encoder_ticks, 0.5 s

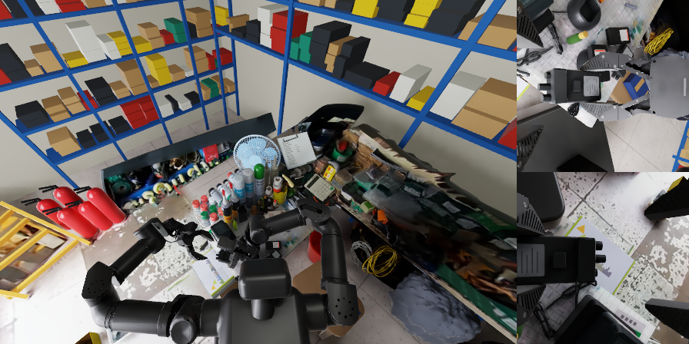R joints -100 -14 105 -112 -124 44 -33, 297 131 125, 10 36 -93, 96 -27 0, 56. L joints 51 97 39 -109 42 -3 -71, 327 242 181, -17 -65 -74, -97 26 0, 86. Camera -104 25 1255, 66 -4 -75, -6 -100 0
909,1891,3245,771,641,2544,1677,56,2629,3155,2490,804,2523,2012,1238,86

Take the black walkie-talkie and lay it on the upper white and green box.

909,1890,3243,773,642,2544,1677,15,2667,3195,2474,775,2524,2025,1319,84
